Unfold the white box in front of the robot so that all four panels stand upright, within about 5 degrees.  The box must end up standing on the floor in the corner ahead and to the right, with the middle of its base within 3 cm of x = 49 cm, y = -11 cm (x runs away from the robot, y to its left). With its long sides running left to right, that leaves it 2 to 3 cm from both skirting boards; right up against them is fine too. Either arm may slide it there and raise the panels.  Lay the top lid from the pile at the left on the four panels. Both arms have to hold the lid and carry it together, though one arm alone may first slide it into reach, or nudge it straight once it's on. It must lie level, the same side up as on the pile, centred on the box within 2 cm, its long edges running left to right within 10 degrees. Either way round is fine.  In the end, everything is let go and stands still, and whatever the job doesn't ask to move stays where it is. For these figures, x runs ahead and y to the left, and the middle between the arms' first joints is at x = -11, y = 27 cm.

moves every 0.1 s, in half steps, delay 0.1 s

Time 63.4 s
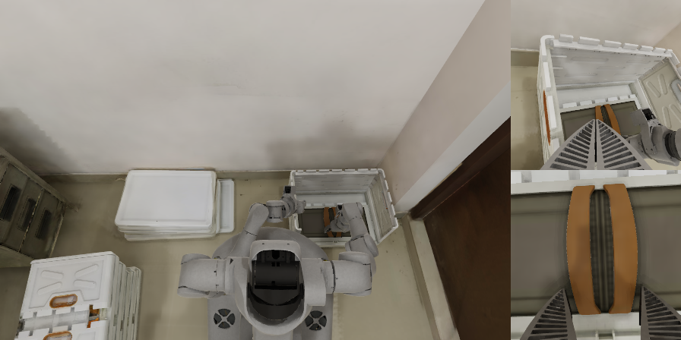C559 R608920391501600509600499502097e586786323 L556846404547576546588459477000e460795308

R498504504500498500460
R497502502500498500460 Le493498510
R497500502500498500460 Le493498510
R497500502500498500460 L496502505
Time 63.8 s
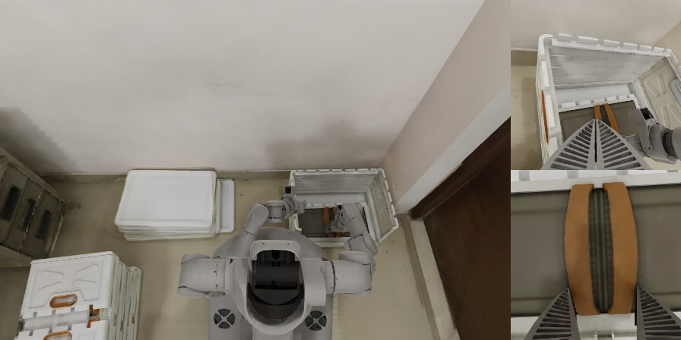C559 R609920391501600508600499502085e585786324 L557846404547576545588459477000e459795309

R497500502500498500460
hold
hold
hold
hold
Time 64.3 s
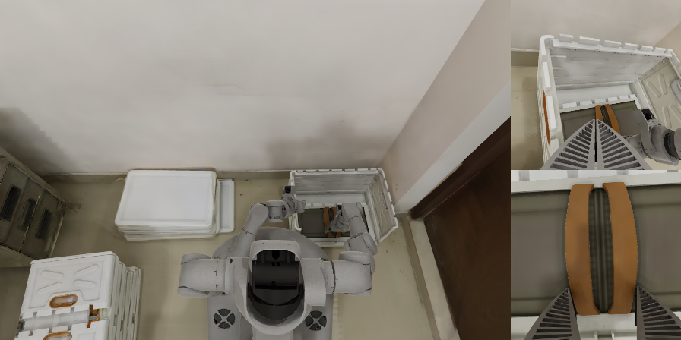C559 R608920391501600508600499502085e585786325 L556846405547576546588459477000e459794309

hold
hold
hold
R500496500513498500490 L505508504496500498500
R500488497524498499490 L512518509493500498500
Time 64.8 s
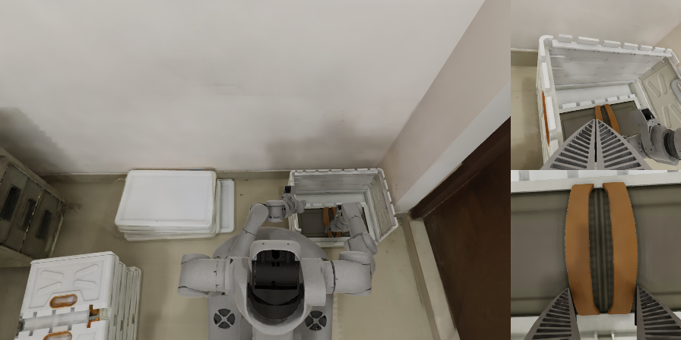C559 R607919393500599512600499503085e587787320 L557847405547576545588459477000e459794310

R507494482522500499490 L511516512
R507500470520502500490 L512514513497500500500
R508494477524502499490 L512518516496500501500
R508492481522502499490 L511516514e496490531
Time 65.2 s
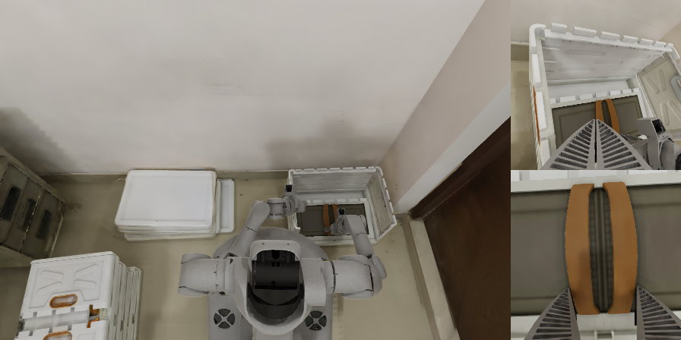C559 R607917393500596528600499503085e592792302 L559851406548577542588457479000e460793314

R509494478522500499490 L509516516496500498500e491490532
R511492482526502501490 L503522518494500499500
R510492483523502500490 L506516515
R508494481522502499490 L511514514497500500500
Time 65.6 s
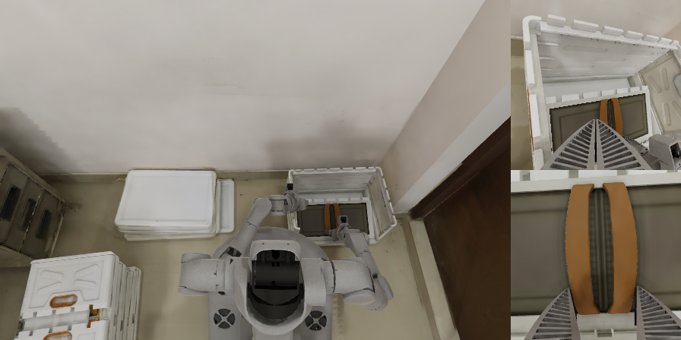C559 R607914390499589546600499503084e593792284 L562855409549578539587456480000e460791320

R508492481524502499490 L511518514494500499500
R508492481522502499490 L511516514
R508494481520502500490 L511512514497500500500
R509494486520500500490 L510514513
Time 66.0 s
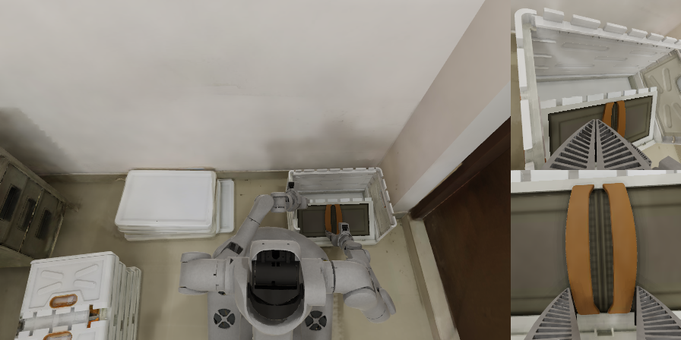C559 R607913388499582558600499503084e592792274 L564858411549579536587455481000e461789324

R512494486520502500490 L507514512497500500500e496486528
R510494487517502500490 L507512510e493486528
R510496487514502499490 L499512516498500501500
R512496489513502500490 L501510512
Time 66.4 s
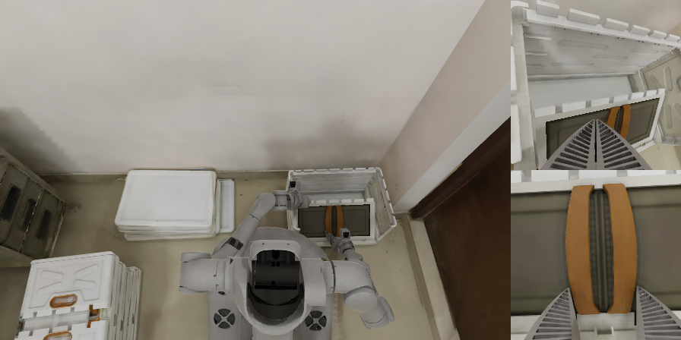C559 R607912387499573568600499503084e590792269 L566861412550580535587454482000e461787328

R512496489512502499490 L506508508497500500500
R510498490512502499490 L506508505
R510498490512502499490 L505506506
R510498493509502498490 L505504506
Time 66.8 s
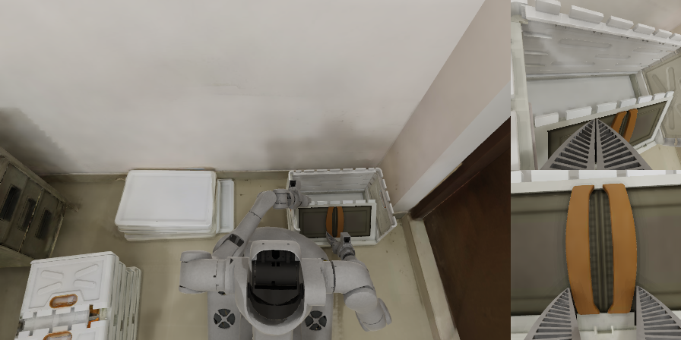C559 R607911385499567574600499503084e587792267 L566863414550580533587454482000e461785331

R509498496506502498490 L504504505497500500500
R508498497507502500490 L504504505e496488518
R508498497507502500490 L504504505e494490519
R508498497507502500490 L496506511
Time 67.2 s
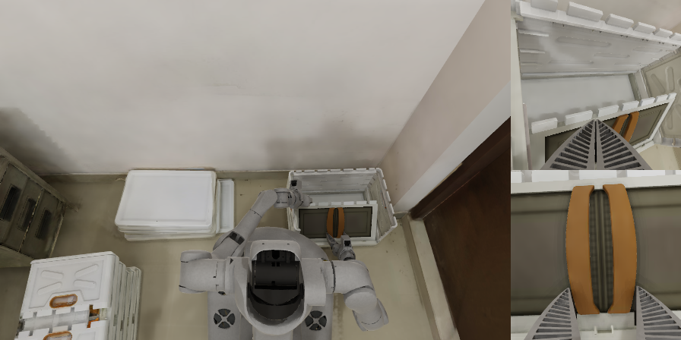C559 R608910384499563578600499502084e585793268 L568864414550580532586453483000e462784333

R506498495507502500490 L499506508
R506498495507502500490 L504506505
R508498497507502500490 L504506505497500500500
R506498498507500500490 L504504505
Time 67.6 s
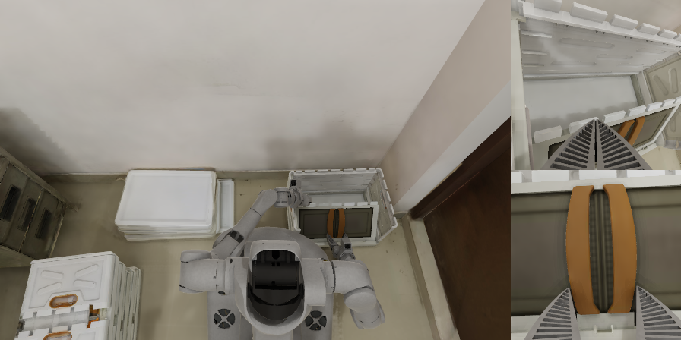C559 R608910383499559581600499502084e583794270 L568866415550581532587453483000e462783335

R506498498509500498490 L506502505
R506498498509502498490 L505504504
R504498499507502500490 L504504505e496490515
R504498499 L502502503e495490514
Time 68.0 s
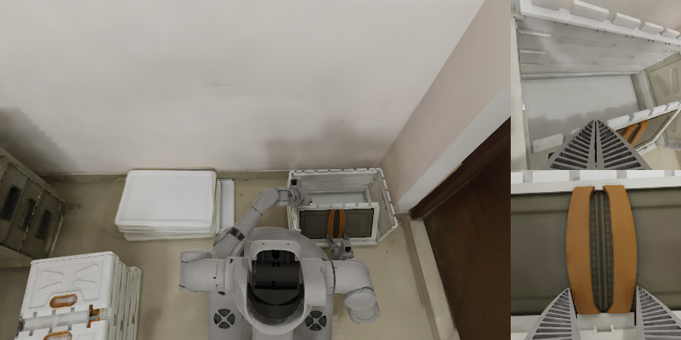C559 R608910383499554584600498502084e580795275 L570866415551581530586452483000e462781337

R506500501 L492500509
R506500501 L495500504
R506500501
R504498499
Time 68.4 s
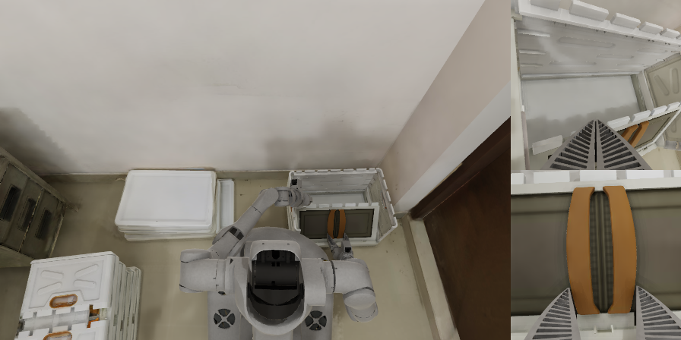C559 R608910383499553585600498502084e579796277 L569867416550581531586452484000e462780338

R504498499
R504500499
R506500498
R507500500
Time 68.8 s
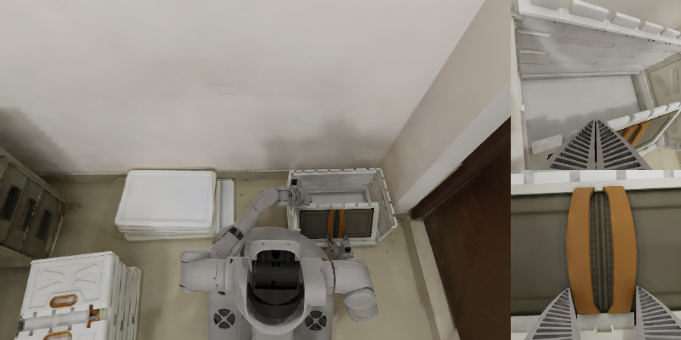C559 R608910383499553585600498502084e579796277 L569867416550581531587453484000e462780338

R507500500
R507498500
R507498500
R506500498
R506500498
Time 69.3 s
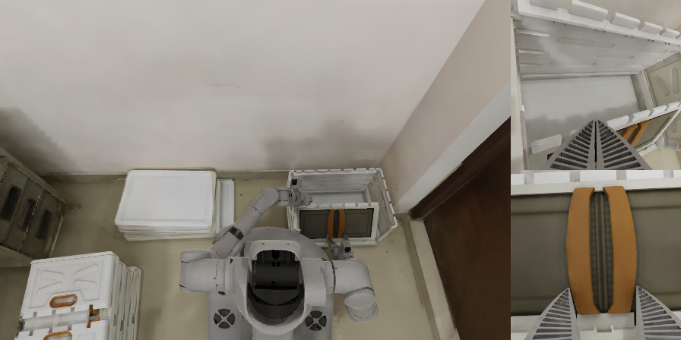C559 R608910383499553585600498502084e579796277 L569867416550581531587453484000e462780338

R507500500
R507498500
R507498500
R506500498
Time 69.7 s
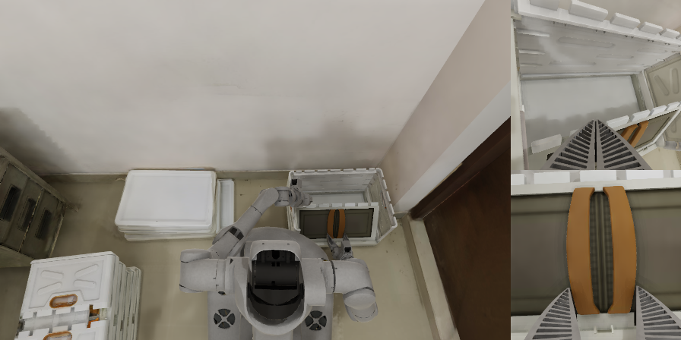C559 R608910383499553585600498502084e579796277 L569867416550581531587453484000e462780338

R508500497
R508500497
R507498500
R507498500
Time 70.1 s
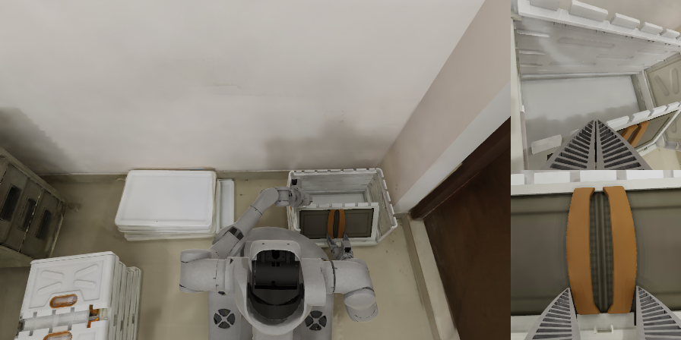C559 R608910383499553585600498502084e579796277 L569867416550581531587453484000e462780338

R507500500
R508500497
R507498500
R507498500
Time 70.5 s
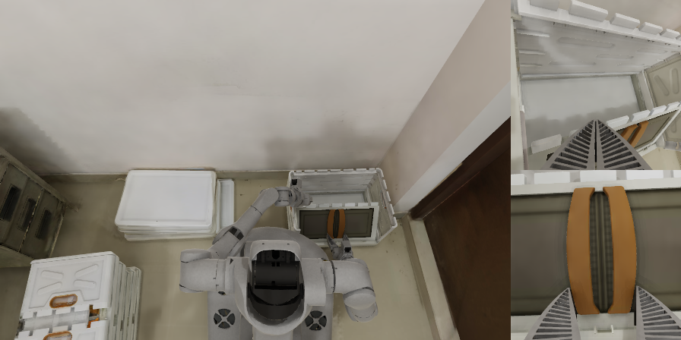C559 R608910383499553585600498502084e579796277 L569867416550581531587453484000e462780339

R507500500 L504512505
R508500497 L509522508
R507498500 L510526510503498500500
R507498500 L510522510
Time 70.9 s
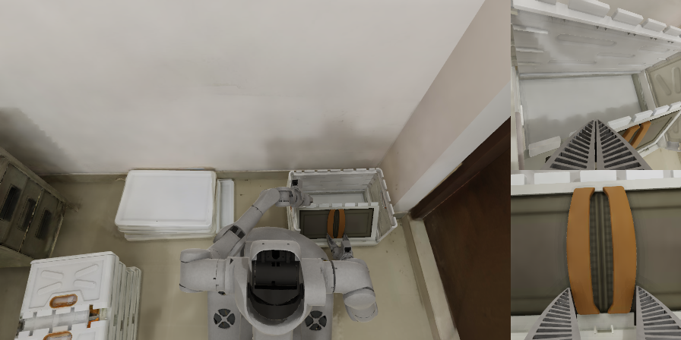C559 R608910383499553585600498502084e579796277 L570870417550581532587453484000e464779340

R509500498 L512524509
R508500497 L511524512503500500500
R507498500 L512524513504498502500
R507498500 L511522512
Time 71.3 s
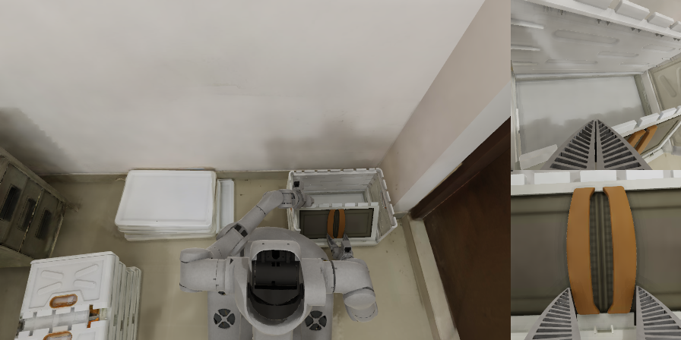C559 R608910383499553585600498502084e579796277 L572875419549581533587454483000e467776342

R506500498 L513522510
R508500497 L513522510503500500500
R509498498 L513524510504500502500
R507498500 L513522510
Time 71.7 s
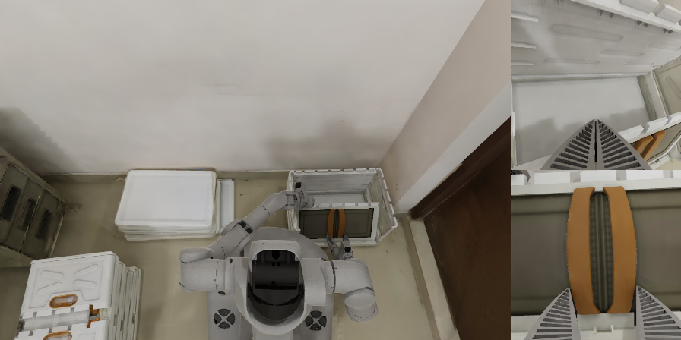C559 R608910383499553585600498502084e579796277 L575880420548580535587455483000e472773344

R507498500 L508514497
R507498500 L504508485
R507498500500502500522 L500508480
R507498500500502500522 L497510480
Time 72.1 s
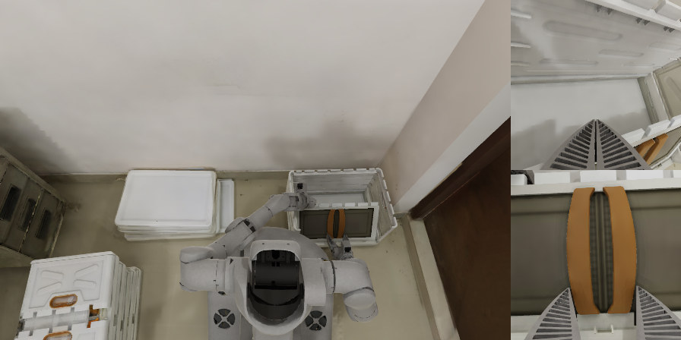C559 R607910383499553585600498502084e579795276 L576881421548580536588455483000e475770345

R509502486497502500528 L498508477496500501500e486506501
R513510470492502499512 L496504478e485502504
R516514461490502500506 L490504483496500501500
R516512458490502500500 L486506485494500502500
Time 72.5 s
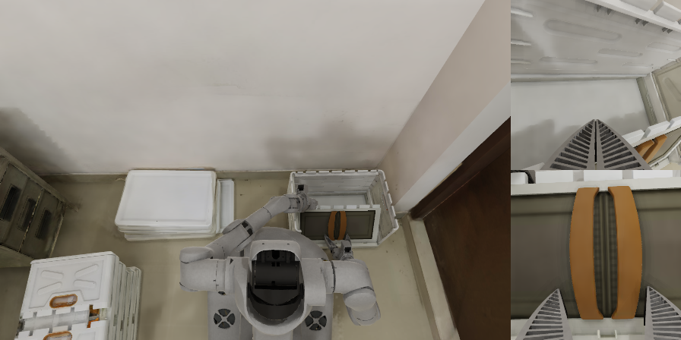C559 R607909381498555584600499503111e581795272 L577880418549580535587454483000e473772345

R519512458489502498500 L494504482494502499500
R520512460489504498500 L494502482
R519510468492504499500 L494504485496500501500
R516510468493502500509 L495506484
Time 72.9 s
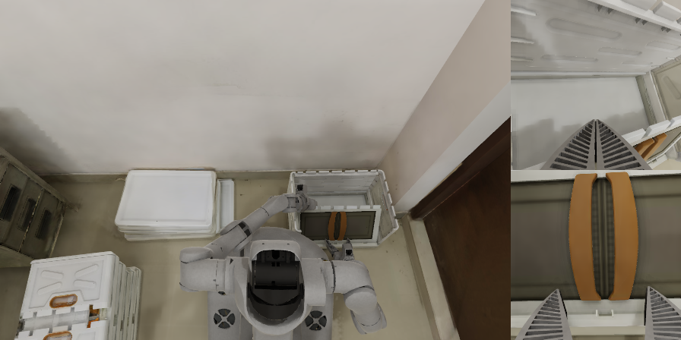C559 R608911375498559580600499503111e583792265 L577879416549580534587453484000e471773344

R518510467492502499509 L496504481494500502500
R517510462492502499505 L497502480493502500500
R518510461492504499500 L497502480494502499500
R520512460489504498500 L497502480
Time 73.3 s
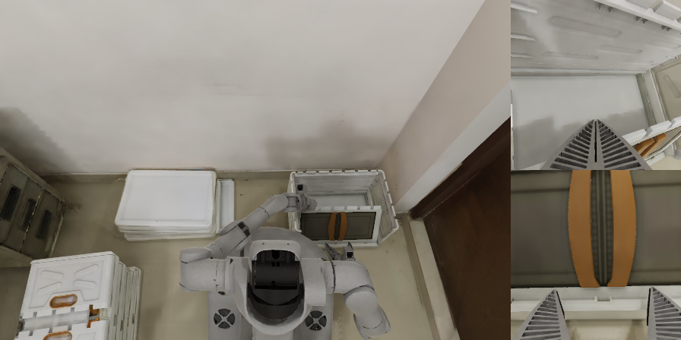C559 R609912370498563577600499503119e585790260 L577878415549581532587453485000e469774344

R518512461489502498500 L497502480494500499500
R517508470493502498500 L497504482e492498503
R516506481 L496500475493502500500
R513504490 L494496472491502502500
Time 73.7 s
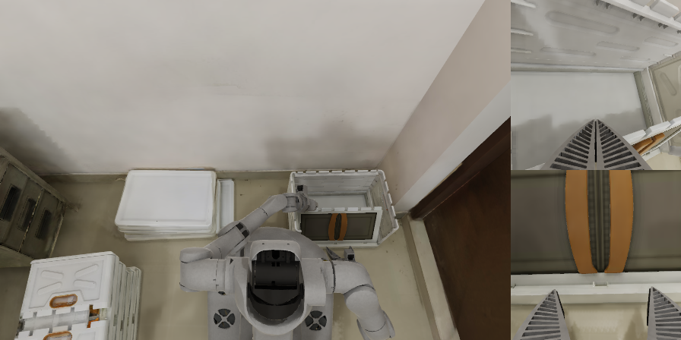C559 R609913365499566575600499503119e587789257 L577876412550581530587452486000e468775343

R512502493 L495498474493502500500
R512502493 L498496471493500500500
R512504493 L498494467492500499500
R515504494 L498494464492502499500
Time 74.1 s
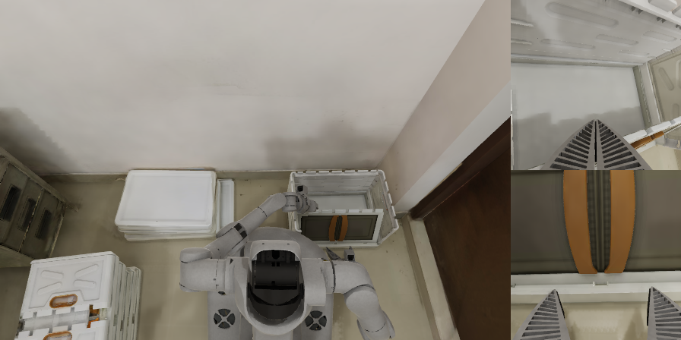C559 R609913365499566575600499503119e587789257 L577874408550583526587451488000e466776343

R514504495 L498496464492502499500
R514504495 L498496464490502500500
R514504495 L497496462490500500500
R514504495 L498496464492500499500
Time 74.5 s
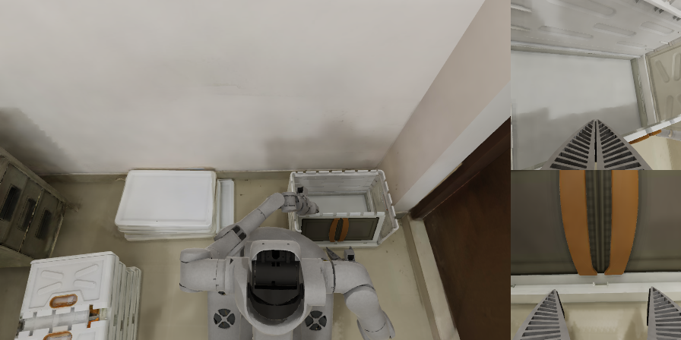C559 R609913365499566575600499503119e587789257 L576872402550584521586450491000e464778340

R514504495 L499496466492502499500
R511502494 L499496466492502499500
R506502498 L498498477
R503502498 L499500476
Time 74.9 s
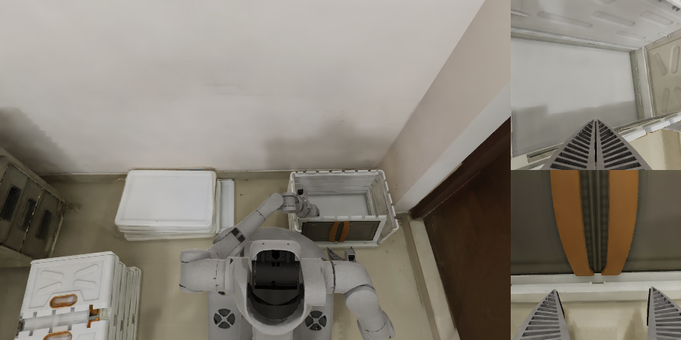C559 R610913365499567574600498502119e587789257 L577870397551584517586449493000e463780338

R503502498 L498500471496500501500
L499498466494500499500
L499496466
L499498466496500501500
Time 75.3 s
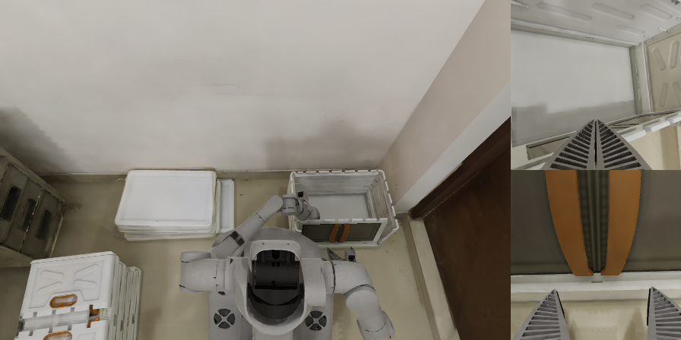C559 R611913364500567574600498502119e587789257 L577869392551584516586449494000e462782335

L499502476
L502500479
L500498477
L499500476
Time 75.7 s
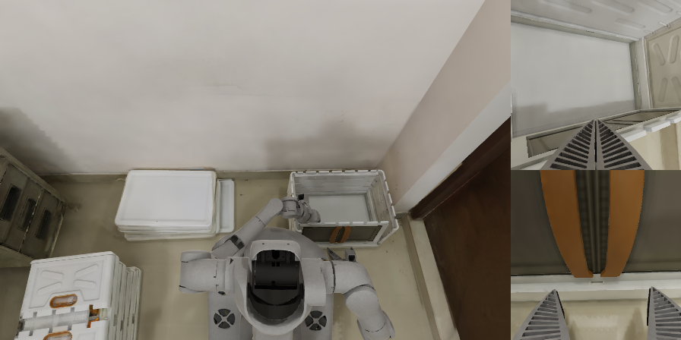C559 R611914364500567574600498502119e587789257 L577868387551585515586449495000e462785332

L498502477
L499502478
L500502480
L500502483
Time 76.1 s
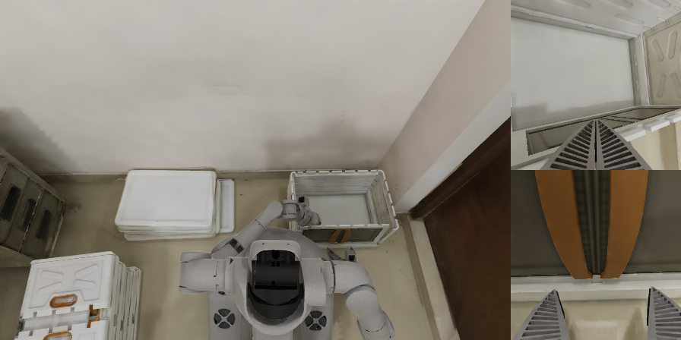C559 R611914364500567574600498502119e587789257 L577868384551585515586449494000e461786329

L499502486
L498502487
L499502488
L500504490
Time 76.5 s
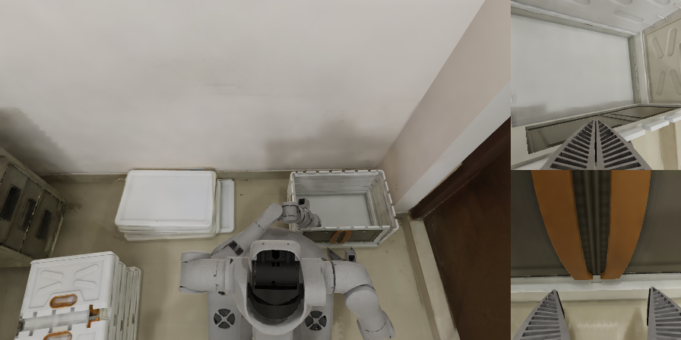C559 R611914364500567574600498502119e587789257 L577868382551585515586449494000e461787327

L498502497
L497500502
L496498505
L496498508502500499500
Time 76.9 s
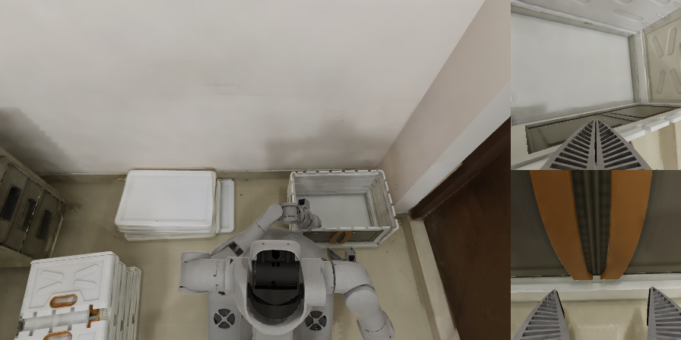C559 R611914364500567574600498502119e587789257 L577868382551585515586449495000e460788327

L496498508
L498498507
L498498507503500500500
L498498507
